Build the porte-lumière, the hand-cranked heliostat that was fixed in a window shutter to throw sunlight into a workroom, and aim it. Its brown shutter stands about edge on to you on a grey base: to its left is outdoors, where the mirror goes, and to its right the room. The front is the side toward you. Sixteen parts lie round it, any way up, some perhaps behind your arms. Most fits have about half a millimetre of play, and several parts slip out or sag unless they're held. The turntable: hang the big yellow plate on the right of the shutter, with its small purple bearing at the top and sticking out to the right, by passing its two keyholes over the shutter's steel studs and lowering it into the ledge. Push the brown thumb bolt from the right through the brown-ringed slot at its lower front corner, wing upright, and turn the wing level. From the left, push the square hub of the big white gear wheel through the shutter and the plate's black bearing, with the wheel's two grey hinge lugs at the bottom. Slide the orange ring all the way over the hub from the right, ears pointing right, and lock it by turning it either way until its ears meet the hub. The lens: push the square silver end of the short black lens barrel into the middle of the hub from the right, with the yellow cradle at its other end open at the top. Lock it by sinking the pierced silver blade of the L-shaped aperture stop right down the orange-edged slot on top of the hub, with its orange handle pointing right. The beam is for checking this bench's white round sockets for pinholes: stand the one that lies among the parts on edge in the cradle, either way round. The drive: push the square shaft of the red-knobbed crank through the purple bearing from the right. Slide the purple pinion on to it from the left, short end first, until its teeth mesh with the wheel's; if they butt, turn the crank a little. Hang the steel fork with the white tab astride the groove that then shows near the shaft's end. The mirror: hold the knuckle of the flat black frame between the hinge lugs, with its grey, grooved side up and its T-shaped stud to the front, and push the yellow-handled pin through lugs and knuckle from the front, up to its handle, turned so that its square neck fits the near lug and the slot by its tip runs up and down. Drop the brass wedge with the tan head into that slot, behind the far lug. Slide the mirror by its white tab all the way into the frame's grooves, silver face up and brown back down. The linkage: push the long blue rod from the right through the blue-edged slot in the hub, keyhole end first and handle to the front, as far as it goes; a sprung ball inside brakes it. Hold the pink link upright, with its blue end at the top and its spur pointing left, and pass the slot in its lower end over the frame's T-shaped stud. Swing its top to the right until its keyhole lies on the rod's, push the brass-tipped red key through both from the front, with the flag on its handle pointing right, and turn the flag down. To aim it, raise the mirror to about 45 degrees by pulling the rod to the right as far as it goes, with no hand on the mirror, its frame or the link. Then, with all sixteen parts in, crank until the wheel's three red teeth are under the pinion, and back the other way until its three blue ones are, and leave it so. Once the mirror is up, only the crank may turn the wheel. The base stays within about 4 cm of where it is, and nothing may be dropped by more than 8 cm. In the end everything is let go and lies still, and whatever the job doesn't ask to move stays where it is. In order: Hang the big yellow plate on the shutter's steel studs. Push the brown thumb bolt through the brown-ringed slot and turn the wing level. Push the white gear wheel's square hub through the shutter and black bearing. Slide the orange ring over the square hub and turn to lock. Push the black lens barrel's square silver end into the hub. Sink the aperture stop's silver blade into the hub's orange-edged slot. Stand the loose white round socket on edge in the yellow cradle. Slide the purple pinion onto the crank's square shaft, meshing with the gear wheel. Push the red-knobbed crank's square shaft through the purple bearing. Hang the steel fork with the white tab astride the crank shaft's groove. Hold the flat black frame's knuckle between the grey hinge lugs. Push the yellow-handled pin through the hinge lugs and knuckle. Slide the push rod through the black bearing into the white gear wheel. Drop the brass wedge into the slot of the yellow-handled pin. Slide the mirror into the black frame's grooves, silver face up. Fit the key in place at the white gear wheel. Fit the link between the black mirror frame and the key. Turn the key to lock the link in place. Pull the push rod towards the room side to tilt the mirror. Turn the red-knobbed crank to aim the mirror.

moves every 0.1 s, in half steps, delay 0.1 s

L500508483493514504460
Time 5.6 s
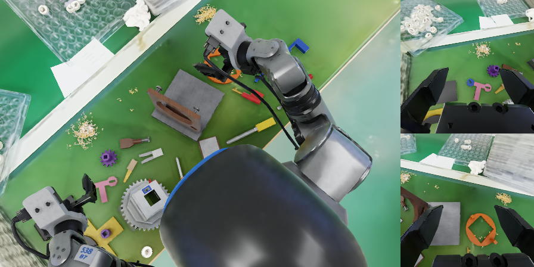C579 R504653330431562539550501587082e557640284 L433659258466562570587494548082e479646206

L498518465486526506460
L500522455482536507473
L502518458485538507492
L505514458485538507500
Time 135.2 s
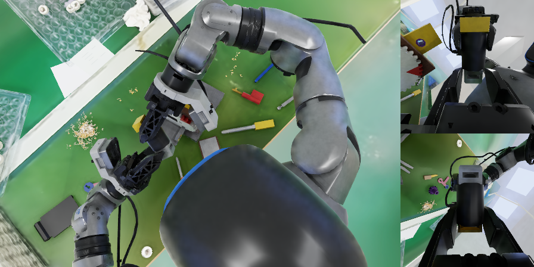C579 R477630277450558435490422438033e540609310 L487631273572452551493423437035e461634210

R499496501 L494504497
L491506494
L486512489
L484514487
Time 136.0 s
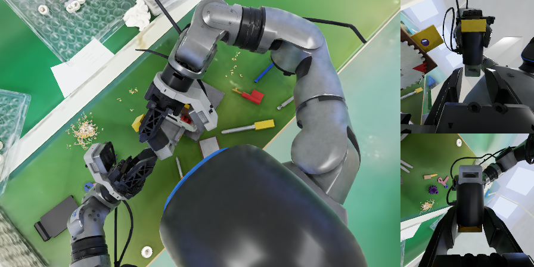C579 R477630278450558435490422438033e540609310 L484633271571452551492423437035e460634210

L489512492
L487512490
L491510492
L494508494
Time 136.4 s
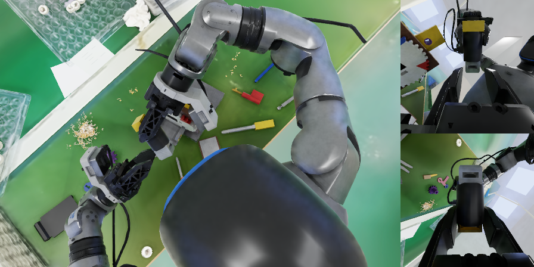C579 R477630278450558435490422438033e540609310 L482634270571452551492423437035e460633210

L499506496
L500506497
L501504499
L501504499
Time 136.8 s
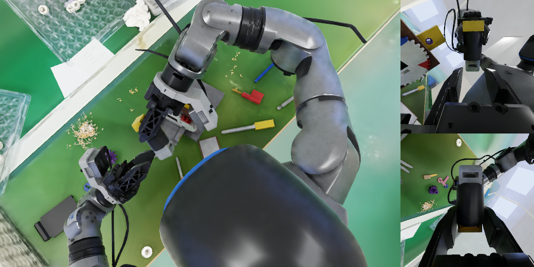C579 R477630278450558435490422438033e540608311 L481635269572452551493423437035e460633210

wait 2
R493492527500514494490
R488484552498528490490
R485482569496540484490
R485486572494542483490
R489488574493542482490 L509506503502502516483
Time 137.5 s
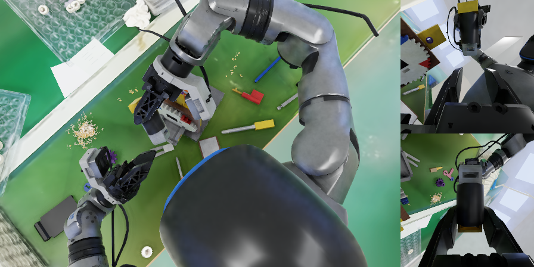C579 R476627286444561444476423440033e542604311 L481635269572452551493423437035e460633210

R492492574493542482490 L518512504503506531483
R498496574491542480490 L527514504507510541491
R501500574491540480490 L528514503510512544500
R505504575491540480490 L527514501513514544500
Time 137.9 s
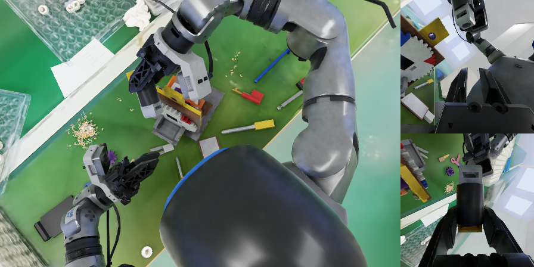C579 R475625299438566457454426451033e544599312 L484637270581465547504423436018e459632210

R511508575490540479490 L525514500516514544500
R515512573490540479490 L524514498517514542500
R518516571489540480490 L523514497519516541500
R522522566488540477490 L523514497520516539500
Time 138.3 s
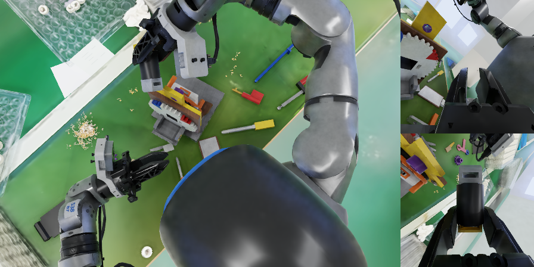C579 R476626311438572468435431468033e545597312 L488640269591483538517432429018e457630212

R525526563487540476490 L521514496522518538500
R529534559486538475490 L520514494522518538500
R532536556487536476490 L518514493523520537500
R537544551486534475490 L518514490524520535500
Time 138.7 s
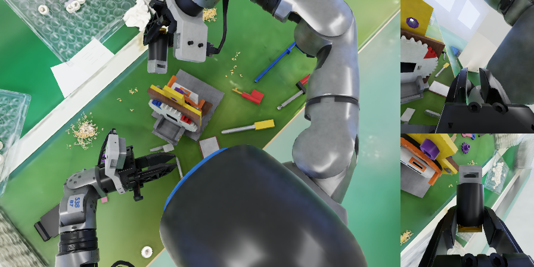C579 R481631322443578476421439489033e545597312 L491643268596501527523446419018e456628213

R540550545486534472490 L518514490524522535500
R541556538484534470490 L518514487526524534500
R543560531481532470490 L517516489526524534500
R544566524480530469490 L515516487524526532500e489482511
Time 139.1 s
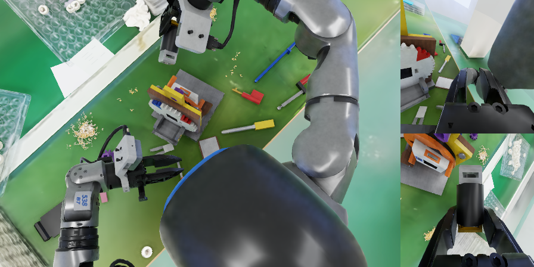C579 R487639328452585480412453511033e545599312 L494646266597518516522462410018e455627215

R545566517480530469490 L514514486524528532500e489480511
R547570509480528469490 L513516484524528529500
R548572502477526469490 L514520483524528527500
R547574490476524471490 L510520484526528528500
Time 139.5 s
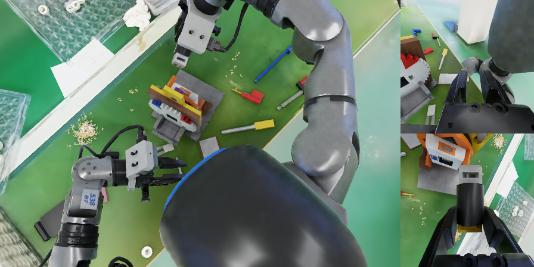C579 R495650330463590475409471531033e545602311 L496649263594535504512478403018e454625216

R545574483474524472490 L510518484524530529500
R532548487483516480490 L508510491517522520500
R527544479480516483490 L506510491516522518500
R529548470476518482490 L506514489519526521500e493482513
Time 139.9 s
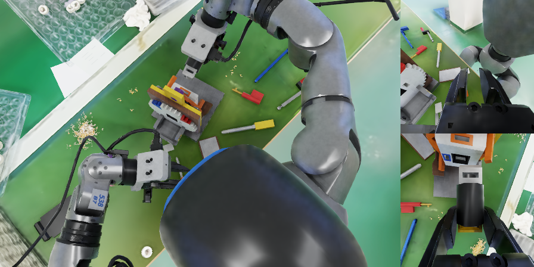C579 R500660327472590467411489544033e544607311 L497653261587548495500490401018e453624217

R519544463479514485490 L504518487523530525500e492478514
R505526466487508490490 L504522484523532525500
R503512480496502496490 L504524484521532524500
R506508491 L500524486521534527500
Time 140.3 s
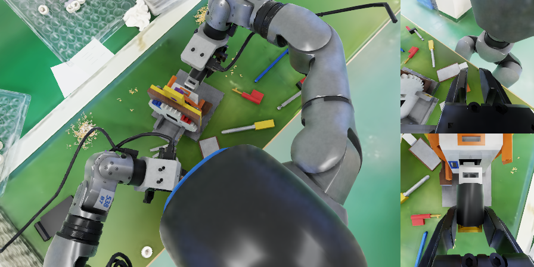C579 R502666321475587459414500551033e545609310 L497656258578562487483500401018e452621219

R508506500 L498522487521534527500
R507506501 L497522489521534527500
R509506503 L496524490523534525500e495484517
R509506503 L493524493523534525500e495482517
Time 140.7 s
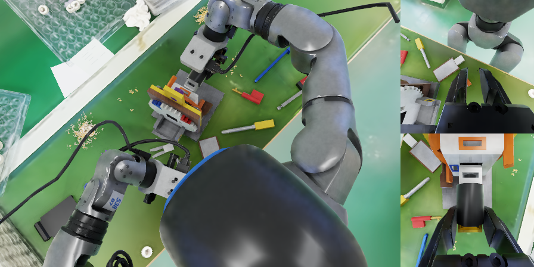C579 R502666320475587458414500551033e545609310 L497660256563575481464507407018e452620221

R507506501 L491524492520534525500
R504504501 L491526492520534525500
R504502501 L490524499521534527500
L487524502521534527500
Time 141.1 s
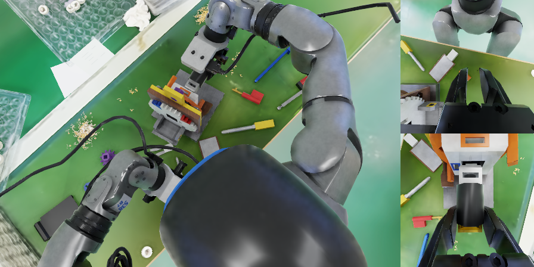C579 R502667320475587458414500551033e546609310 L495665254547586479444510418018e451618224

L487522504521534527500
L486522506521534527500e500488520
L486520509524532527500e499486521
L487520510524532527500
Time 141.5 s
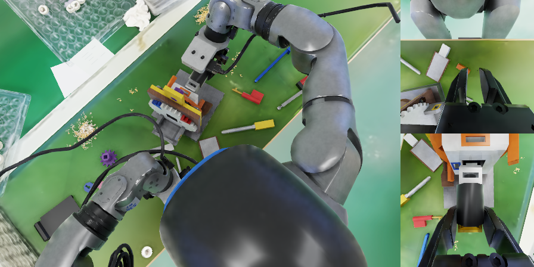C579 R503667320475587458414500551033e546609310 L492669255528595483428509431018e452618226

L490520513523532525500
L489518520526532525500
L489516526529530525500
L490514527529530525500
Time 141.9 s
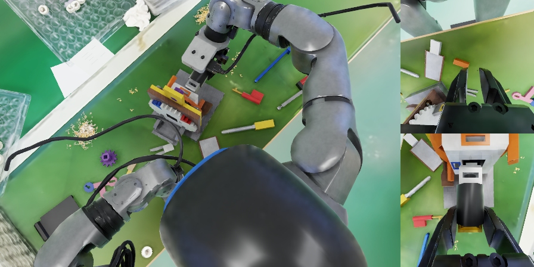C579 R503667320475588458414500552033e546609310 L490673257510599493415505447018e452618229

L495512534530530524500
L496510535531528522500
L499508535530526518500
Re494492503 L503504531527522515500
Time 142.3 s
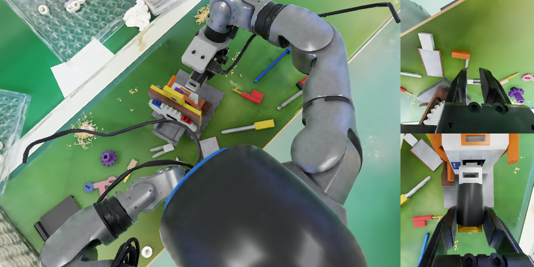C579 R503667320475588458414500552033e546609310 L488675262497600509407500463018e453619231

Re494492503 L509502525521518510500
L510500518517512505500e503498511
R496498499 L507506513511508503500e503496511
R494498500 L506510511507506501500
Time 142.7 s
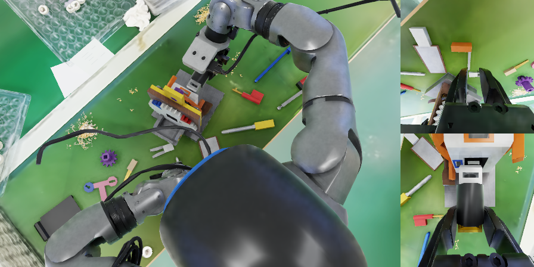C579 R503667320477588459414501551033e545608310 L489676265491597521404498472018e454620233

R496498501 L506514511506504500500
L502512513
L501506507
L503502506
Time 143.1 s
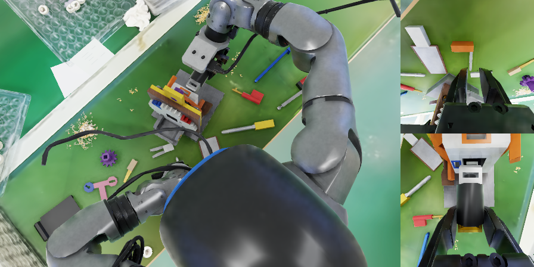C579 R503667320476588459414501551033e545608310 L489678267491597523404498473018e455620233

L504500504
L503500503
L503500503
hold
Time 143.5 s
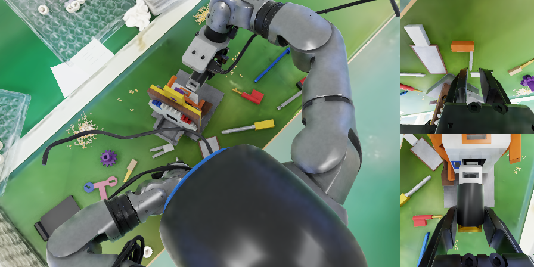C579 R503667320476588458414501551033e545608311 L489678267492597524404498474018e455620234

hold
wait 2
R497502500
R494502500500498503490
R493502501499496504490
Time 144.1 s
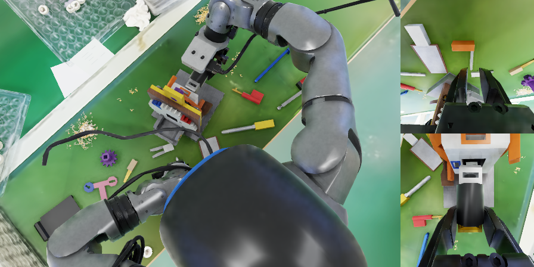C579 R503667320476588458414500551033e545609310 L489678267492597524404498474018e455620234

R492502503500496506490
R494500503
hold
hold
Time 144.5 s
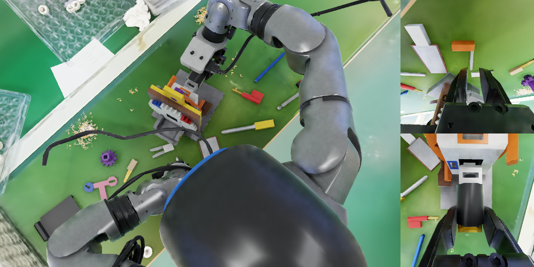C579 R501668320475587458413498549033e543610310 L489678267492597524404498474018e455620234

hold
R497498500
R496496496
R496498493
R494498492
R497500494
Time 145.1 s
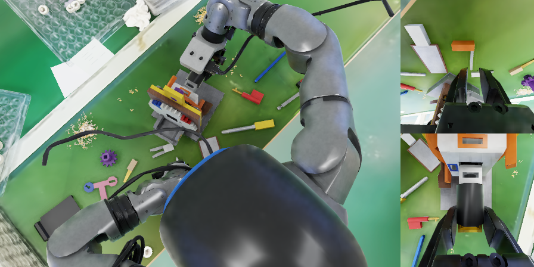C579 R501667320474587458413498549033e544609310 L489678267492597524404498474018e455620234

R499500496
R499500496
R497500494
R496502490
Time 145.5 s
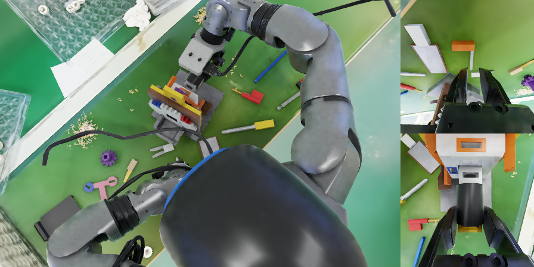C579 R500667319474587458414499550033e544609310 L489678267492597524404498474018e455620234

R494502489
R490502485
R489502480
R487500482
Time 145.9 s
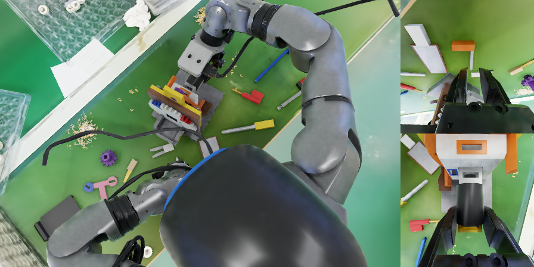C579 R500667318474587458414499551033e545609310 L489678267492597524404498474018e455620234

R491500486
R493500487
R493500487
R496500493
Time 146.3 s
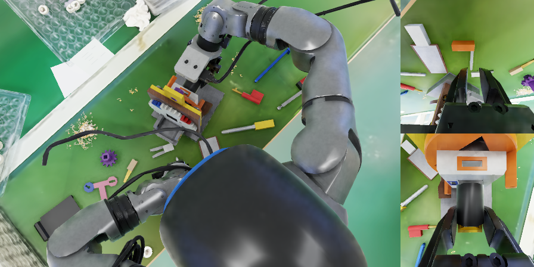C579 R498667315474587458414499550033e545608311 L489678267492597524404498474018e455620234

hold
hold
hold
R499500499501498499514 L501510504
R500502500501498499510 L502520510501502499500
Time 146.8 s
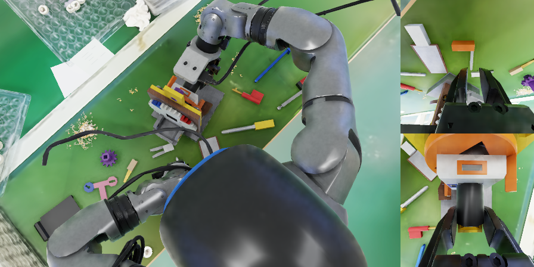C579 R498667315474587458414499550033e545608311 L489678267492597524404498474018e455620234

R501502499500500500507 L499528513
R506506497 L496528513
R511490506 L496528510
R516474515 L494528509
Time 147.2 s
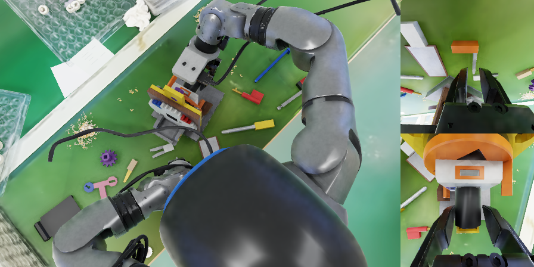C579 R497667315473587458413497550042e545608311 L490682269493597525403500474018e456622235

R514460520 L494524506
R509454517 L496520504
R506450520 L497514503
R506448520 L499510501
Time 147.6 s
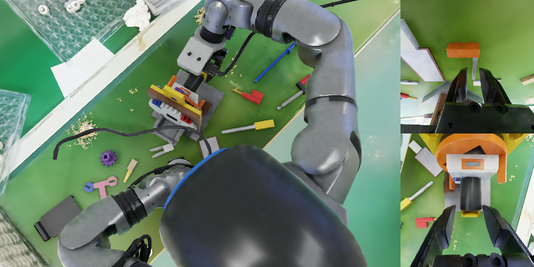C579 R501661318476588458413499550042e547605311 L489686270493597525403499474018e457624235

R499460521509498511500 L499506501
R496472524520498520500
R492480517530494527500 L500500500501500499482
R492484511533490529500 L500500500500500500482
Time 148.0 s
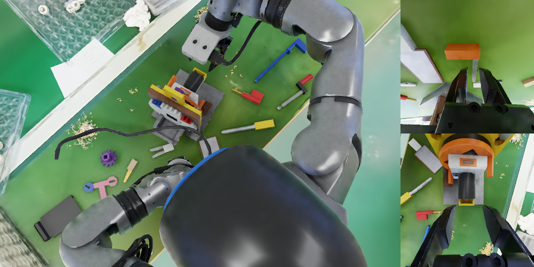C579 R502655322470589464413490549042e550601311 L489687270493597525403499474012e458624235

R489482503533488532482 L500500500500500500494
R486480497533486535482
R489476486530486535491 L499488499
R490474479529484537500 L499476499
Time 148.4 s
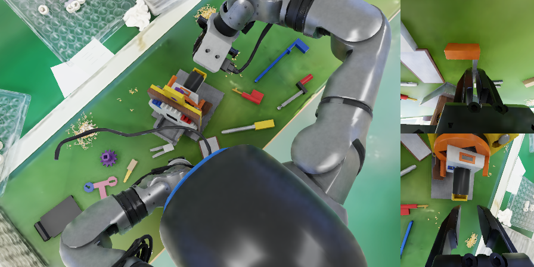C579 R501653323456588480415466540025e558597309 L489687270493597525403500474005e457624235

R490478476521486529500 L503468500
R490482479514488522500 L504470501
R491486486510492515500 L504476501
R496488490509494514500 L503478503
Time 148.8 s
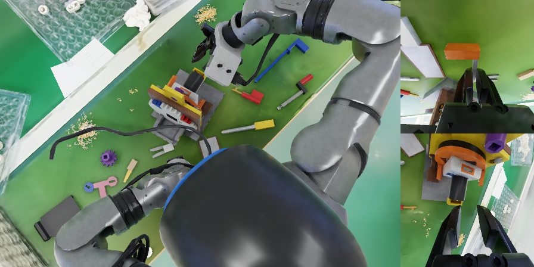C579 R501651320444582486419449528025e563594307 L489683270492596525403499475005e456622235

R497490492507494513500 L503478503
R498490490509494511500 L501478501
R498490490507496510500 L503478500
R499492493504498507500 L504484501
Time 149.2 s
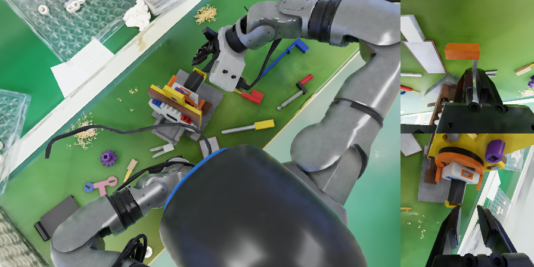C579 R501650318439578488421443523025e565593306 L489680270492596525403499475005e456621235

R497494500 L503490503
R497496503 L501494504
R499496504 L501494504
R499496504 L503496503
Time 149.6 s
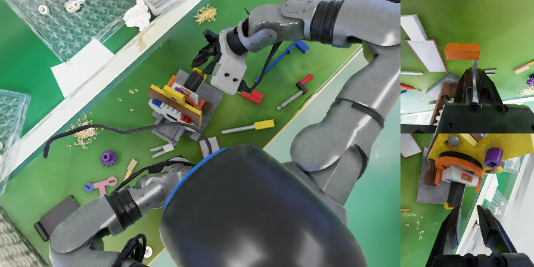C579 R500649317438577488422441522025e565593306 L489679270492596525403499475005e455620235

R499496504 L501496501
R500498503 L501496501
hold
hold
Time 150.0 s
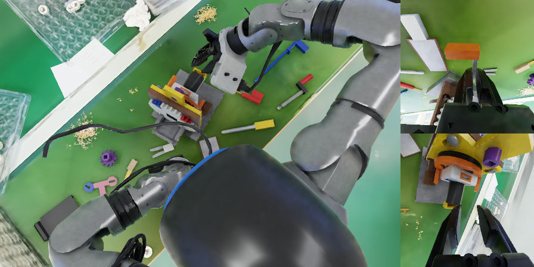C579 R500649317437577488423441522025e566593305 L489679270493596525403500475005e455620235

hold
hold
L507498501497490489496
L514496506497480477496
R497504503514500511500 L520494505494472469496
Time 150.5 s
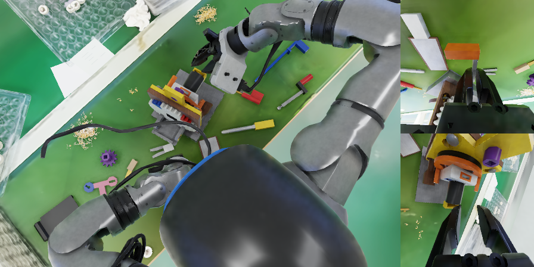C579 R500649317437577488423440522025e566593305 L490678271495597525404502472005e455620235

R497508506526500522500 L520494505493470465496
R497506503534498528500 L523492505491472463496
R494502500536496529500 L524490507493474462496
R496500496533492529500 L527488507494476460496
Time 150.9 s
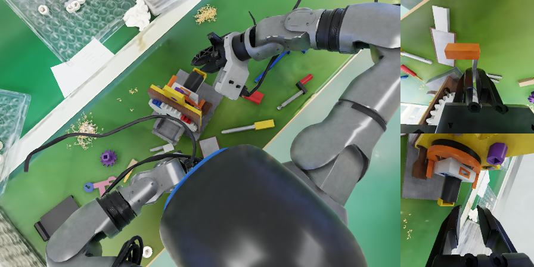C579 R499649318427569500432428512025e568592304 L493677271512597521412520456005e454620232

R500500492533490529500 L527486507494478460496
R503498489533488529500 L527482507495480459496
R503496486531488531500 L527480507495480459496
R501494482530486529500 L527478510497480458496
